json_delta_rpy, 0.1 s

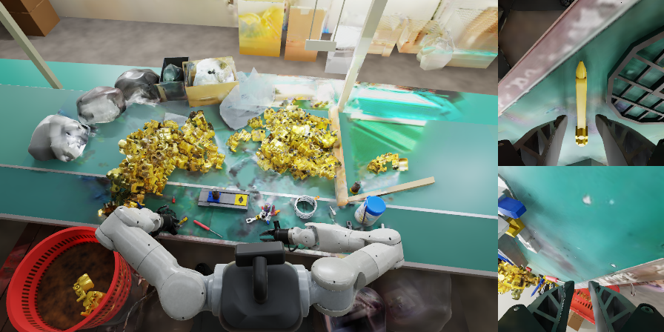R 296 -44 41, 21 81 -55, -86 -11 -50, 18. L 397 364 20, 30 -37 -88, 77 64 -1, 29. Camera -119 31 1310, 54 -2 -84, -5 -100 -1

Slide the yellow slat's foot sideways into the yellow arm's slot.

{"left": {"position": {"x": 0.9, "y": -0.6, "z": -1.6}}}
